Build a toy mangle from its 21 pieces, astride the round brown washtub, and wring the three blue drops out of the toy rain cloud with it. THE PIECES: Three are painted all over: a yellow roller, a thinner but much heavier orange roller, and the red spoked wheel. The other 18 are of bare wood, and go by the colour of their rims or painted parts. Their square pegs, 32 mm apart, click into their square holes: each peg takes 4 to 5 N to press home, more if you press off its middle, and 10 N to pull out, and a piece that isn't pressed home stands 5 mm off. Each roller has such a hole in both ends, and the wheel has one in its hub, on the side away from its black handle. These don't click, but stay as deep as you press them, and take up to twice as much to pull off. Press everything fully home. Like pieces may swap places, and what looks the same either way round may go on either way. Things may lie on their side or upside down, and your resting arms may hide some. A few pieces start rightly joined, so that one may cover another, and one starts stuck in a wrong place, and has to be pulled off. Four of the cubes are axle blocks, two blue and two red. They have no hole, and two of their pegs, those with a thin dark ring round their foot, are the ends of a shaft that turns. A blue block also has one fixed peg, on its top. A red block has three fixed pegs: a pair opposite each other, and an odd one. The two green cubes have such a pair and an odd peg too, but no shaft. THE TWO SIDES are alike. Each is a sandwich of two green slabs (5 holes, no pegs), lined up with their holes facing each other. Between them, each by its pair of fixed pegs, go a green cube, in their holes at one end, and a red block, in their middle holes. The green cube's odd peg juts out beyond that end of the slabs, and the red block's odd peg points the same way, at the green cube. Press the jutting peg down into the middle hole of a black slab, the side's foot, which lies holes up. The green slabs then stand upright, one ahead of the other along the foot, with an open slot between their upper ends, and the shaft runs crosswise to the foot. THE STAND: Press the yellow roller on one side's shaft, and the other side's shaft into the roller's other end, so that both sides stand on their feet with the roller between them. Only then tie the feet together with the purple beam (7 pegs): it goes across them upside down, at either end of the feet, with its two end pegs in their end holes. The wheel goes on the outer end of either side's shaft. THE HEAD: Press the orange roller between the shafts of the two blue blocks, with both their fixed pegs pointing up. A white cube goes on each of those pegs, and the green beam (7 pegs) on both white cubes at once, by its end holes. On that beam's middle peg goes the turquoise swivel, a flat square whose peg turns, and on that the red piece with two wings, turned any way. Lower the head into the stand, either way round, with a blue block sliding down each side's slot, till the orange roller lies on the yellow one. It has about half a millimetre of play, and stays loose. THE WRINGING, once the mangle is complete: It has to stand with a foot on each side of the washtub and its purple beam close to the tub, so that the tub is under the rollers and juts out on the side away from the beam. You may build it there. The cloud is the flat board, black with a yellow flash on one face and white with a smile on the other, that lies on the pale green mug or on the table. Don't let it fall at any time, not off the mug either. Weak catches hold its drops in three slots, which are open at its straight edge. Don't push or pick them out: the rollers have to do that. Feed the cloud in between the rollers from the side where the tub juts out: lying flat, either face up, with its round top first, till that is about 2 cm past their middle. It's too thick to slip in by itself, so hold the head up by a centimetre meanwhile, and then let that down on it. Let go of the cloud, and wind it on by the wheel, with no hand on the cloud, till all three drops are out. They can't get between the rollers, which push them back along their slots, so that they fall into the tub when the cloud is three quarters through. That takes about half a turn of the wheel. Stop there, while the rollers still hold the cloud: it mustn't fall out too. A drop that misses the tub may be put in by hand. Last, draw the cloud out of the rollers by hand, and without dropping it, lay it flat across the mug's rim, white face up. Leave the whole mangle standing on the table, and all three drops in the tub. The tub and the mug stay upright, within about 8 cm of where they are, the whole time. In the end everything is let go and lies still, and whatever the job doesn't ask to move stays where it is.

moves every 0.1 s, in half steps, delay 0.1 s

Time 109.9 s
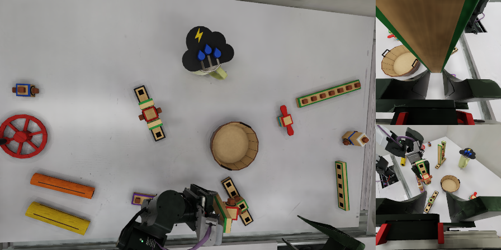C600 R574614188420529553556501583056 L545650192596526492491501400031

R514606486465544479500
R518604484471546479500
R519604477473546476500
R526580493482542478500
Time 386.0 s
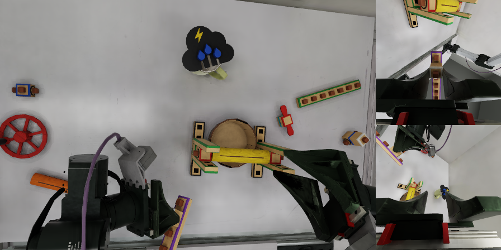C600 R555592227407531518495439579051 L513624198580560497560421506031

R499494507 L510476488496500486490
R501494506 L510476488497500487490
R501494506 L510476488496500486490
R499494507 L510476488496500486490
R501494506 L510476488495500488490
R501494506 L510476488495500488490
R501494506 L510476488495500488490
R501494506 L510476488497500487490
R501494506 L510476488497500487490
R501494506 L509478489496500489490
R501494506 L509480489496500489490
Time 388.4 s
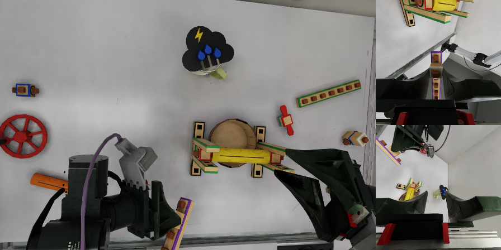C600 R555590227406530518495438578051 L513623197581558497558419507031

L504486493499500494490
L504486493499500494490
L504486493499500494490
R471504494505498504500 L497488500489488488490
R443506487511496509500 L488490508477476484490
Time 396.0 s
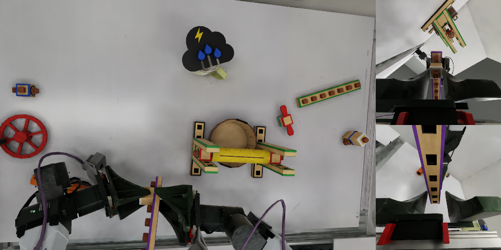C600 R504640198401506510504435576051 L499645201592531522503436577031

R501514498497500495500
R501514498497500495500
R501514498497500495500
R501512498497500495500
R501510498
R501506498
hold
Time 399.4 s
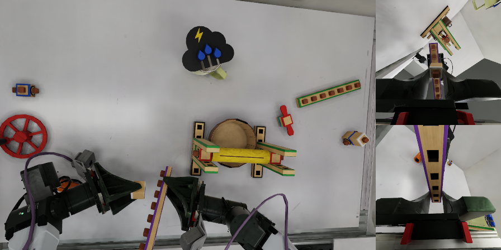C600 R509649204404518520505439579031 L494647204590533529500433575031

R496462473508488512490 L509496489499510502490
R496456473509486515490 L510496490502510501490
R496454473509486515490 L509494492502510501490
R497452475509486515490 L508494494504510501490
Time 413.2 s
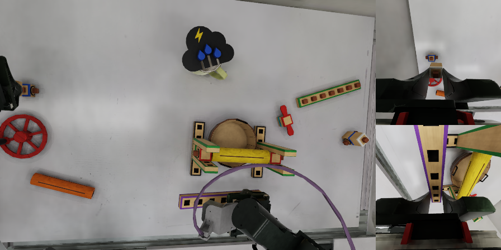C600 R561647195484598509507492599031 L428643264504587549600498497031

R559558453484500472490 L464548509503494505490
R551552459488500477490 L470536512506496505490
R546550463490498481490 L479526513506498505490
R530532473493498486490 L486510514506500505490
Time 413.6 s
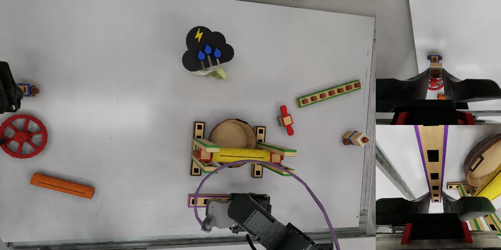C600 R569657189496600501507499600031 L424653262503588547600497499031

R515526484496498492490 L487502515508500506490
R506522492 L490502512506498505490
R508528491 L491506511505498504490
R510530488497498495490 L491500511505498504490
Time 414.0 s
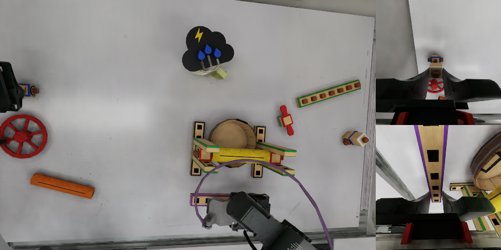C600 R571661187498600501507500600031 L423656263502588547600498499031

R509524489495498493490 L491496511507498504490
R509522489495498493490 L492500509506498502490
R506522489495498493490 L494500508
R510528488494498492490 L492494509506498502490
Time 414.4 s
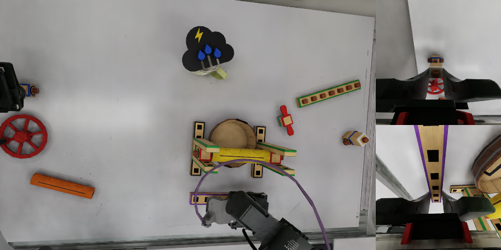C600 R571664187497600501507499600031 L423657263502588547600498499031

R511526486493498489490 L494490511507498504490
R511524486493498489490 L492492509506498502490
R511520486494498492490 L494490508505498504490
R511516486494498492490 L494484511506498502490
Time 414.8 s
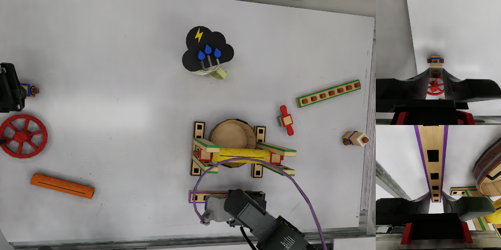C600 R571666188497600502507499600031 L423658263502588547600498499031

R513514485494498492490 L492484509506498502490
R511510486494498492490 L492484509506498502490
R513510485495498491490 L494484511506498502490
R513508485493498489490 L494484511506498502490
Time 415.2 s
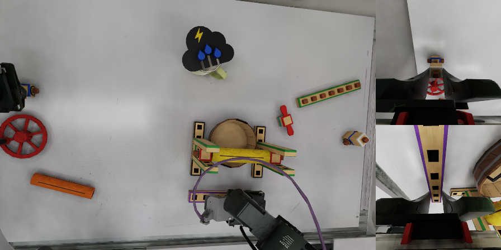C600 R571667188497600502507498600031 L423658263502588547600498499031

R514508483493498489490 L494484511506498502490
R514508483492498491490 L492484509506498502490
R513508485492498491490 L492484509506498502490
R514508483492498491490 L494484511506498502490
R513508485492498491490 L494484511506498502490
R513508485493498489490 L494484511506498502490
R513508485493498489490 L494484511506498502490
R513508485493498489490 L494484511506498502490
R513508485492498491490 L494484511506498502490
R513508485492498491490 L494484508505498504490
R513506485492498491490 L495486506
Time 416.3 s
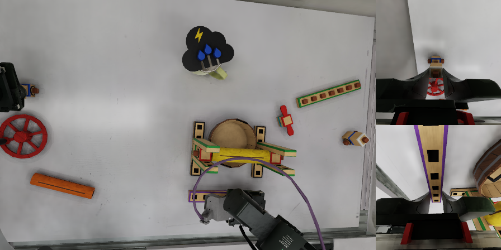C600 R571667188497600502507498600031 L423658264502588548600499499031

R513504485494498492490 L495486506
R513504485494498492490 L496486505
R513504485494498492490 L496486505
R513504485494498492490 L498486506
R513504485494498492490 L499486504
R511504486494498492490 L499486504
R509504489495498493490 L498486506
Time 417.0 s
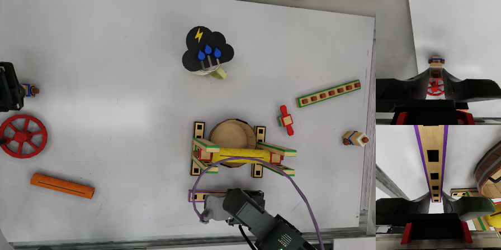C600 R571668187498600501507499600031 L422658264501588548600499499031

R506502492497498495490 L499486504
R504500495 L499486504
R503498497 L499486504
L499486504
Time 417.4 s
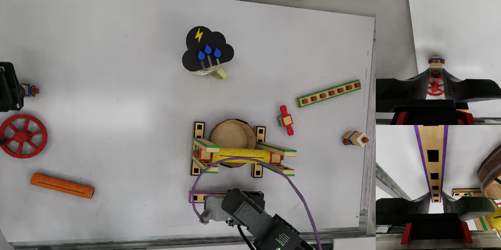C600 R572668186500600500507500600031 L422658264501588548600499499031

L499486504
L499486504
R501502498 L502494510503500500490
R501504498 L505500512
R500504500 L509506515501502498490
R500504500 L510512510
R500510500 L511516506
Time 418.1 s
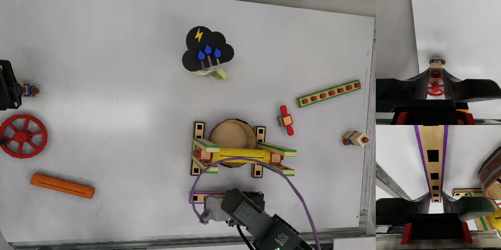C600 R572669186500600499506501600031 L422656265500587550600501499031

R500514500 L513520503
R500516500 L513526500495502496490
R502516501 L513526500495502496490
R497516503 L513524500495502496490
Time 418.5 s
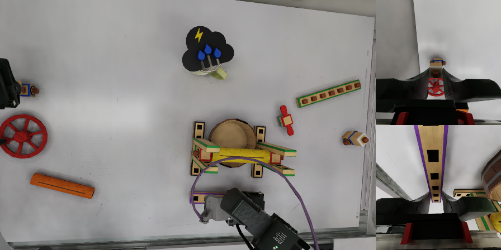C600 R573670185502600498506502600031 L421656266499586551600501499031

R495512506 L513526500495502496490
R495510506 L513526500495502496490
R495508506 L513526500495502496490
R495508506 L514526499494502495490
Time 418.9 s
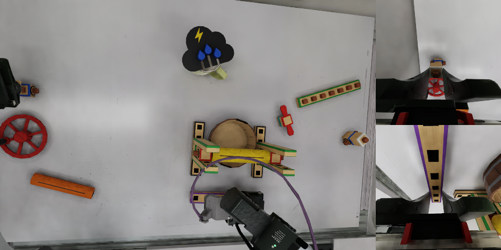C600 R573671185502600498506502600031 L421656266499586551600501499031

R495508506 L514526499494502495490
R495508506 L514524499494502495490
R496508505502500504518 L514520499495502496490
R496508505502500504518 L513516500
R496506505502500504516 L513516500
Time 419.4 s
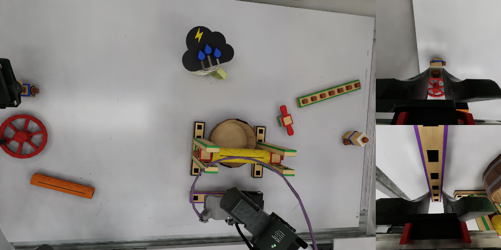C600 R573671185502600498506502600040 L421657266500586550600501499031

R496504505 L513516500
R496502505 L511516499
R499502504 L513514500
L513514500
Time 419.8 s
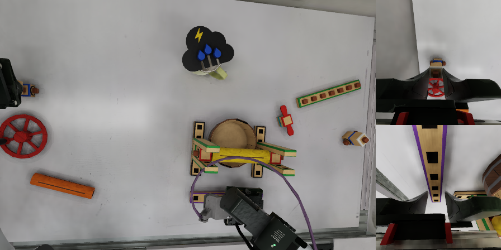C600 R573672185501600499506501600048 L422657266500586550600501499031

L511516499
L513516500
L511516499
L511516499
L511516499
L511516499
L511516499
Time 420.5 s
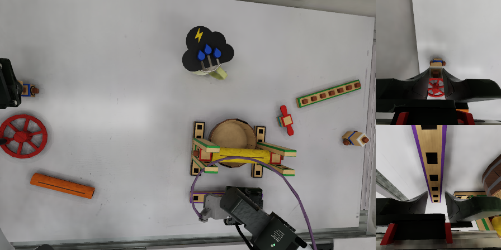C600 R572672186501600499506501600048 L422657266500586550600501499031

L511514499
L510514498
L507510498
L505506497
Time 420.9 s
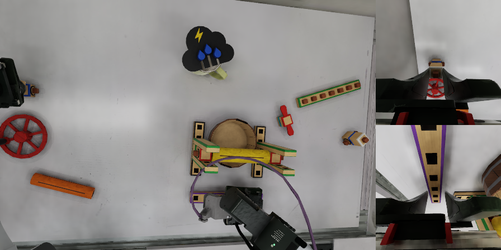C600 R572672186501600499506501600048 L423658266500587550600500498031

L504504498
L503504497
L503504497
L503504497
L503504497
L504504498
L503504497
L503504497
L503504497
L499504494
L494504492497498497490
L492504491
L492504491
L492502491
L492498491
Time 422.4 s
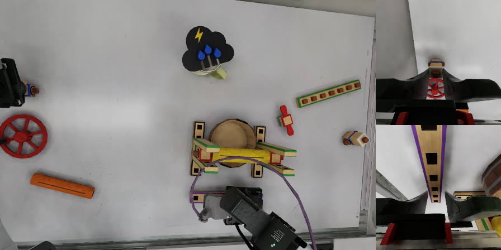C600 R572672186501600499506501600048 L423659266501587549600500498031

L492498491
L492498491
L492498491
L492498491
L492498491
L494498492
L495498493
L500496497
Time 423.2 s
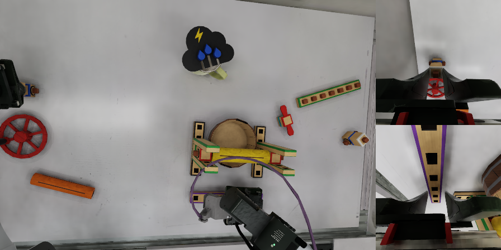C600 R572672186501600499506501600048 L422659265501588548600500499031

L502496501
L502496501
L502496501
L502496501
L502496501
L502496501
L502496501
L502496501
L502496501
L506498505
L512500507
L514500509500504500490
L514500509
L514500509
L515504507
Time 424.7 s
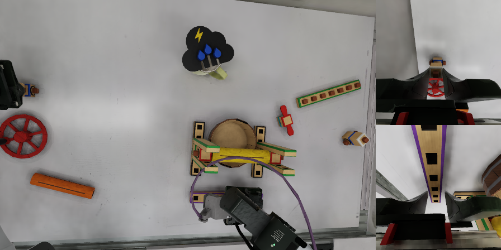C600 R572672186501600499506501600048 L421659265501588548600500500031

L515506507
L512504505
L510504503
L507504504
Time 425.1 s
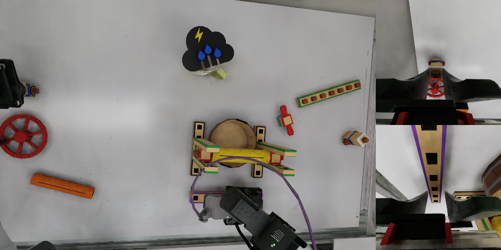C600 R572672186501600499506501600048 L422659265501588548600499499031

L507504504
L506504502
L507502504
L507504504
L506504502
L506504502
L506502502
L507502504
L506502502
L506504502
L500504500500500500490
L496504499
L494504498
L494506498
L496508499
L496508499
L496510499
L496512499
L496514499498498499490
L496516499
L496518499
L496516499
L494516501
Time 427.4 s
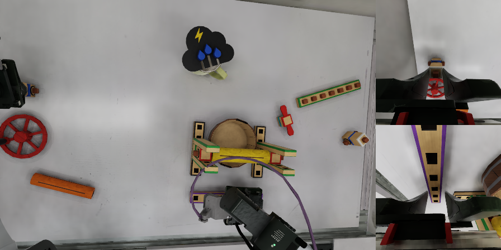C600 R572672186501600499506501600048 L422660265501588547600499499031

L494514501
L494514501
L494514501
L494512501
L494512501
L494512501
L494512501
L494512501
L494512501
L496512499
L497512497
L498510496
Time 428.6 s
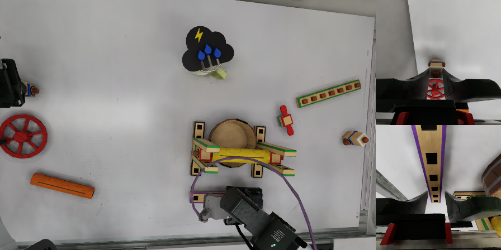C600 R572672186501600499506501600048 L422660266501588548600499499031

L498510493
L498510493
L498510493
L502508494
L508504494497502497490
L508506494
L508506491
L508508491496500499490
L508508491
L508510491
L508510491
L508512491494500498490
L508514491494500498490
L506516492494500498490
L508516494494500498490
L507516495494500498490
L507516495494500498490
L507516495494500498490
L508516494494500498490
L508516494494500498490
L507516495494500498490
L507516495494500498490
L507516495494500498490
L506516492494500498490
L508516494494500498490
L506516492494500498490
L506516492494500498490
L506516492494500498490
L506516492494500498490
L506516492494500498490
L504504495497500500490
L500492497500500500490
L501492493
L502490491
L502490491
L502492491
L502492491
L502492491
L502490491
L502492491
L502492491
L502492491
L502492491
L502492491
L502492491
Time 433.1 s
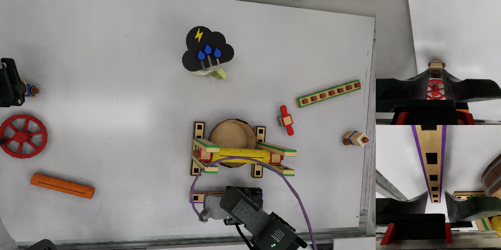C600 R572672186501600499506501600048 L422660266501587549600499499031

L502492491
L502492491
L502492491
L502492491
L502492491
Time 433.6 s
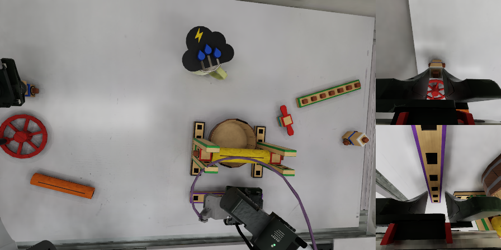C600 R572672186501600499506501600048 L422660266501587549600500499031

L501492493
L501492493
L501492496
L500492497
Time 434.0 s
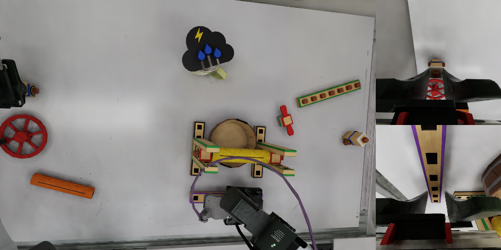C600 R572672186501600499506501600048 L422660266501587549600499499031

L500492497
L494484508
L491480514507500504490
L491480514507500504490
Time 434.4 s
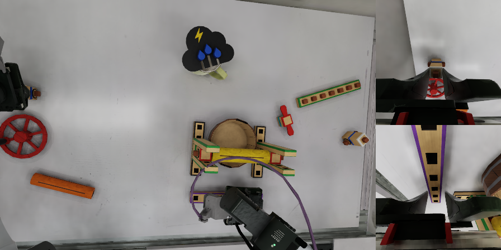C600 R572672186501600499506501600048 L423662263503589546600498499031

L496496507506500505490
L502510501506500505490
L503518497503500503490
L502522494499500502490
L505534488490500500490
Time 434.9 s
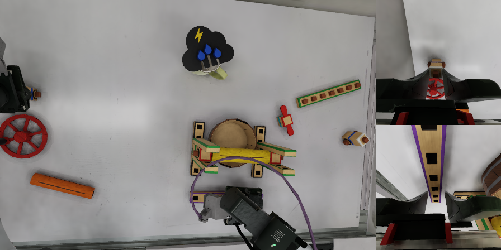C600 R572672186501600499506501600048 L424663263502588548600498499031

L508548478484500497490
L512564466478500495490
L517580454472498493490
L516588449468498492490
L517594444465498489490
